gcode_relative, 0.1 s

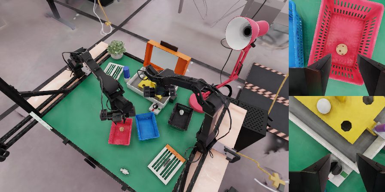R 116 -108 90, 19 15 -97, 61 -79 -1, 37. L -147 -26 93, -23 -22 -95, -67 75 -1, 37. Camera -389 -344 914, 46 31 -83, 55 -83 0

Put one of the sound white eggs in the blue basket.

T1 G91 G1 X7.9 Y13.0 Z0.2 A0.5 B-0.6 C1.6 S37.3
T2 G91 G1 X0.0 Y0.0 Z0.0 A0.0 B0.0 C0.0 S37.6
